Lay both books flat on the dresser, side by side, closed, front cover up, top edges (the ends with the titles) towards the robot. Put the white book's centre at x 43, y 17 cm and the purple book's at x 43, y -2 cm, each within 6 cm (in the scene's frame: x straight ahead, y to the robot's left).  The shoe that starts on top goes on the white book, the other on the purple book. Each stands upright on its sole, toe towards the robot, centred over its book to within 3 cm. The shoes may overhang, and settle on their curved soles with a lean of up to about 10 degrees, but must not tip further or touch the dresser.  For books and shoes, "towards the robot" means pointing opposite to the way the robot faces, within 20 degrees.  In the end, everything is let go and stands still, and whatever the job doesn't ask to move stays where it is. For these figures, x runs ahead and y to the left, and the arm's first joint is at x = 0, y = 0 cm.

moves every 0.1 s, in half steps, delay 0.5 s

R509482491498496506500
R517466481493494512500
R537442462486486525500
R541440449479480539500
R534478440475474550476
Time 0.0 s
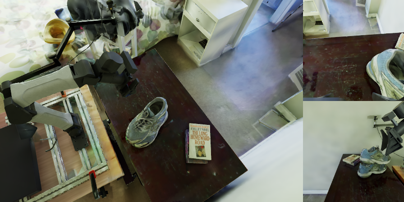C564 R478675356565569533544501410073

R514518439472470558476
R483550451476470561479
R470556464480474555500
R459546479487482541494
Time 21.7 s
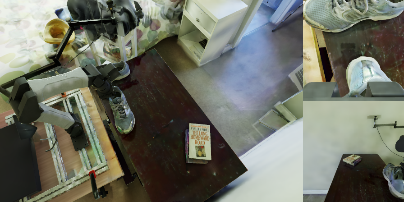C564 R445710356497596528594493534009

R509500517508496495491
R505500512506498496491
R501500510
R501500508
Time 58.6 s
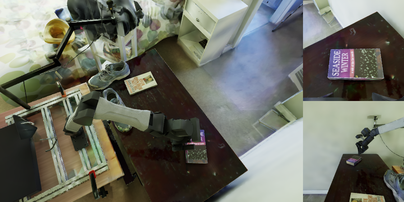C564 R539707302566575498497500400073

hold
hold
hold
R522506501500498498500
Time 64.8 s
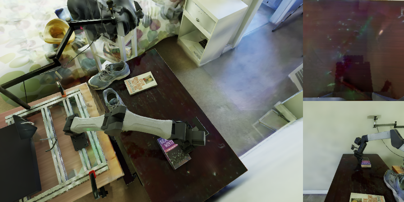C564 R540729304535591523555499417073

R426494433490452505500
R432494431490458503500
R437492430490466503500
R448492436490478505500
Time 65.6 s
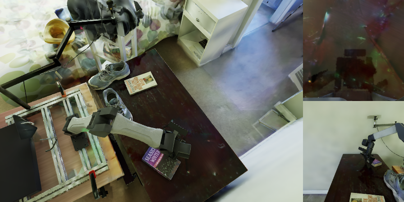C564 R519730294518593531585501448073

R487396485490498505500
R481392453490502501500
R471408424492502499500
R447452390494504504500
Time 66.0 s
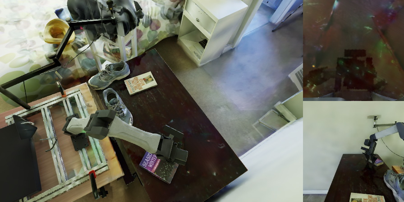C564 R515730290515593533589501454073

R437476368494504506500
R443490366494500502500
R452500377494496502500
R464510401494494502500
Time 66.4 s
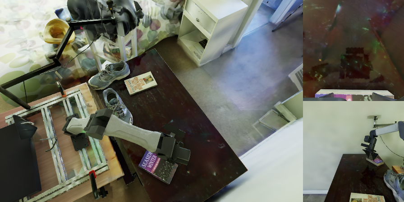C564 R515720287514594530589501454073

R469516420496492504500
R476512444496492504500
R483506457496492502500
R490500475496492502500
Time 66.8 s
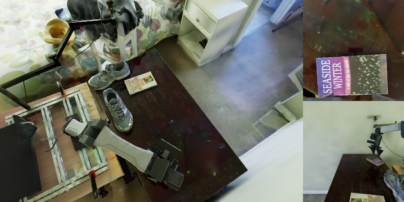C564 R506716268516595529586502448073

R495496482496494502500
R497498488496496502500
R497500488
R495500490
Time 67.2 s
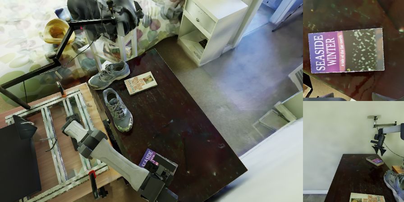C564 R502718256515595529586502448073

R495500490
R497500490
R497500490
R499500492
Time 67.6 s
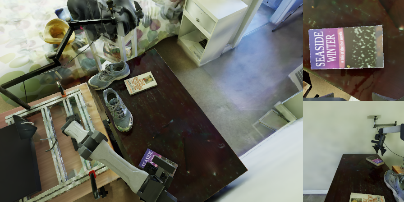C564 R502718254515594529586502450073

hold
hold
hold
hold
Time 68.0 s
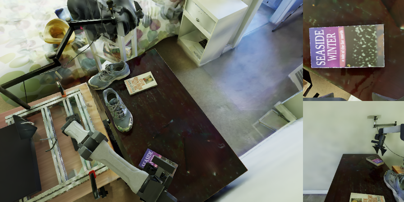C564 R501718254514595528587502451073

R505516508500498500500
R511534515
R517554521500494500500
R519566523500494500500
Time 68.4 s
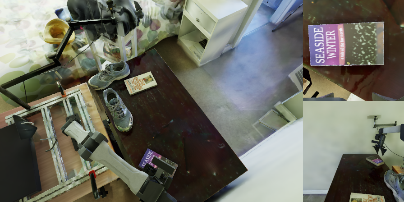C564 R501718253514595527587502451073

R525554522498494498500
R527544520498494496500
R519528511
R512516507
R508512507
R503510508
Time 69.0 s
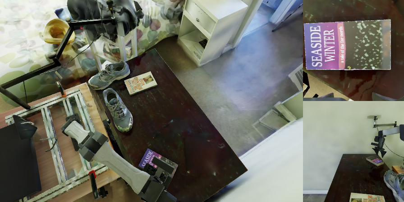C564 R501725254512595529588504452073

R501510508
R501506508
R509502515500498500500
R515500523500496500500
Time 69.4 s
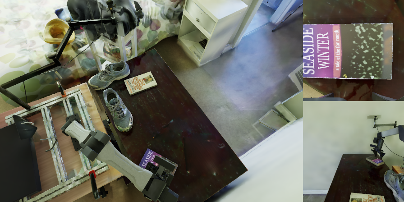C564 R503728255513595528588502453073

R520502533500494500500
R521502540502492500500
R523502542502490500500
R523502542502490502500
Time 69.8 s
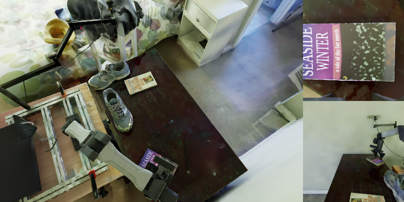C564 R503730256513595528589502454073

R532502558504482500500
R541502575504476500500
R542506589506470502500
R538508595508468503500
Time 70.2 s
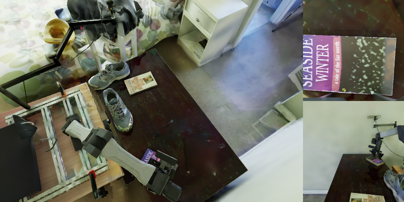C564 R506730260512595528591501458073

R532510594510468503500
R526512596510468505500
R521514600512468505500
R519514603512466507500
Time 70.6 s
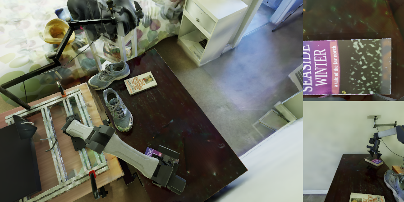C564 R511729266510596526593500464073

R515516607512466507500
R511516609512466507500
R507516611514466507500
R503518612514466507500
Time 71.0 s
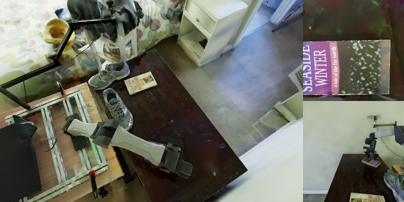C564 R518728276507596525598499479073

R500514614514466507500
R498512614514466507500
R494504614514466505500
R493496612512468503500
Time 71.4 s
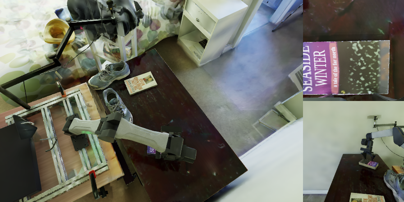C564 R522728288503597525600499495073

R487494611512468503500
R485488607512468503500
R478490613514466503500
R474490615512466505500
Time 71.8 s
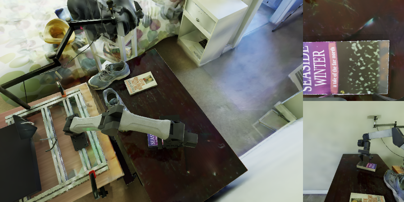C564 R524728301498597525599499512073

R468490616514468505500
R465490612514470505500
R457490609514480505500
R451492607514488505500
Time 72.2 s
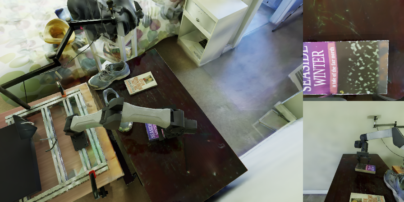C564 R524728313495597524596499527073

R449490603514494505500
R449490601514498505500
R456496589514502507500
R459502579512504507500
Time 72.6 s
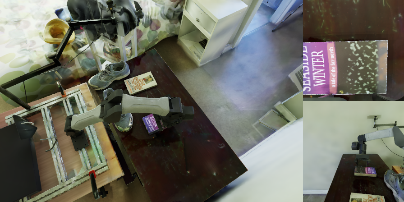C564 R522728326491597523591499541073

R464506564511506509500
R466512556511504511500
R469514548513504511500
R471514544513502511500
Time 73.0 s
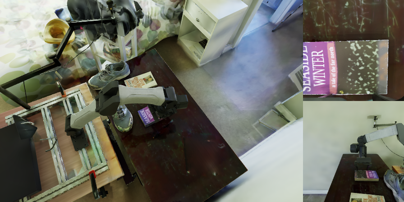C564 R516728338488597522588500547073

R471512544513502511500
R471514544513500511500
R471514544513500511500
R471512544513500511500
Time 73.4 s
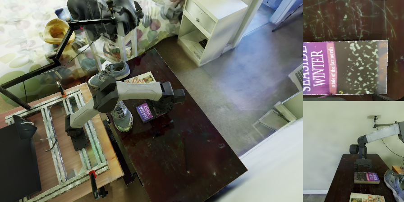C564 R514728342489597521589500545073

R471514544513500511500
R471514544513500511500
R471514544513500511500
R471514544515500513500
R471514544515500513500
R471514544515500513500
R471512544515500511500
R500500500500500500500
hold
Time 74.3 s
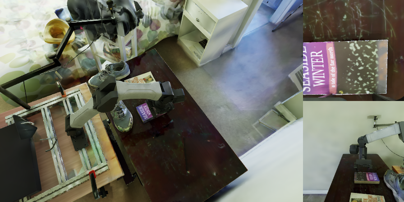C564 R514728342490597521589500545073

hold
hold
hold
R500500502
R500500500
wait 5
R500482496
R502466494
R505426488504512498500
R509392483508522495500
R478362476512530495500
R444340466514536495500
R396340473512532495500
R365350487511528493500
R341394511508512495500
R340436531506500496500
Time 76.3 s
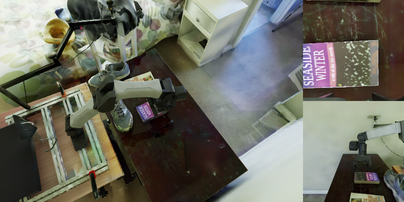C564 R516720343492597523591498542073

R342468548504492496500
R348480550502490494500
R352478548503490492500
R355474544505492490500
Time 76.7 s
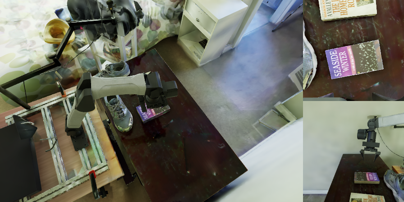C564 R500700339497596529596495529073

R363474539505494488500
R371480534503496490500
R392484525503500492500
R412488520500504494500
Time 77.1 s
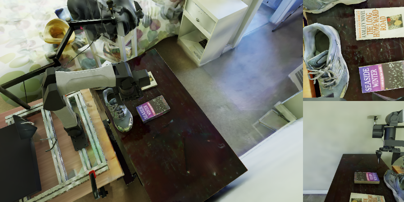C564 R472696347491596528593498536073

R443492510500508494500
R464492504500510494500
R486494497500510494500
R499492492500510494500
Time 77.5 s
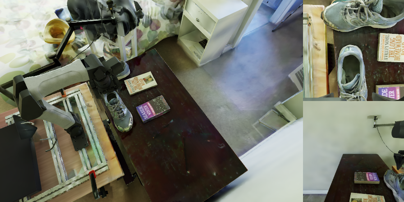C564 R447694355490595529588495546073

R503492492503508492500
R505492492503506492500
R505492492503506492500
R505492492503504492500
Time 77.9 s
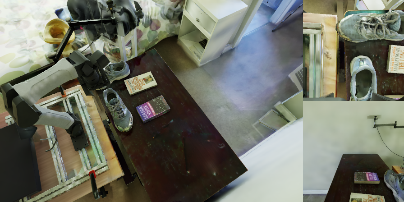C564 R437693358489595528587496548073

R503494492502504494500
R502496496
hold
hold
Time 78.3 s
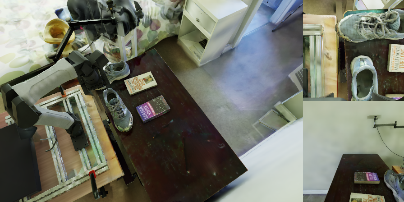C564 R436693358490595528589496546073

hold
hold
R504522500498500500487
R508542501498500498487
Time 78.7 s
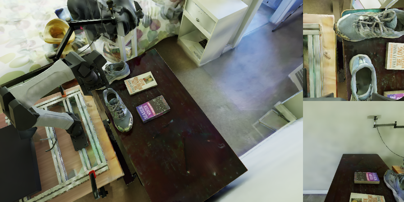C564 R436692357493595529589492545073

R514570499496500498476
R520584501496500496486
R524582508500500494490
R523580512503500492508
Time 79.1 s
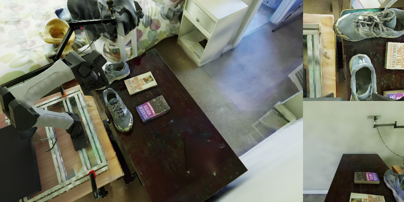C564 R437692358494595529589492544069

R523572516505500492500
R521568517507498492500
R519554517506498494500
R517540515506498494500
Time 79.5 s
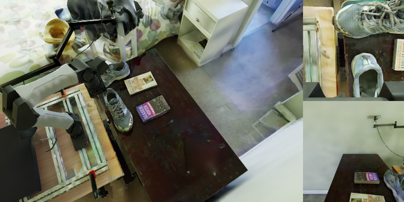C564 R436703356493596526589495544038

R517520515506498494500
R513508511504498496500
R510504507
R506504502
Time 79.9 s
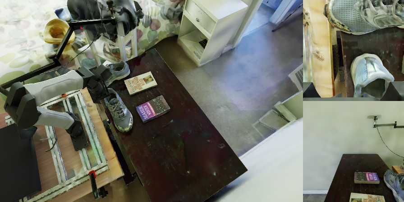C564 R437716355494597525590495544040

R504504500
R504504500
R502502500500498500460
R502500502500498500460
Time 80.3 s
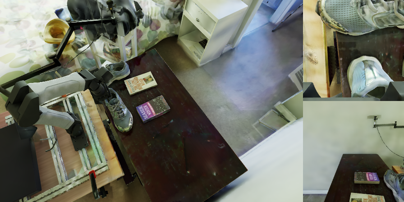C564 R438719357496596527590492544040

R502500502500500500473
R500500500500500500490
R500500500500500500491
R500500500500500500490
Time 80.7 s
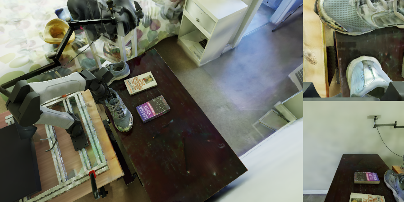C564 R439720357496596527589492544033

R502480496
R505462492
R507440488
R511422489
R510424495504498496491
R506434494504498496491
R500456494
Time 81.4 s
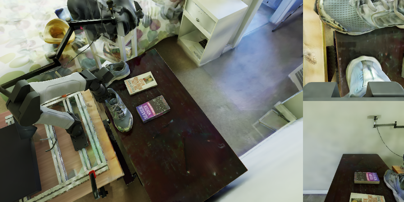C564 R439720357495596527589492544009

R496472496
R498478500
R502478504506500494491
R506476506507500492491
